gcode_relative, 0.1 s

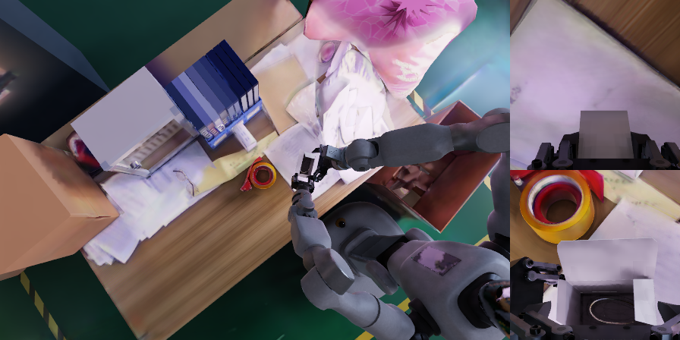R 537 61 133, 26 32 -91, 61 -79 -11, 101. L 520 89 40, 35 -44 -83, 79 62 1, 48. Camera 563 300 1390, 7 -4 -100, -62 -79 -1

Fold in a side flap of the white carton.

T1 G91 G1 X-1.5 Y0.0 Z-0.8 A-0.9 B-0.4 C0.2 S78.2
T2 G91 G1 X0.0 Y0.0 Z0.0 A0.0 B0.0 C0.0 S42.8
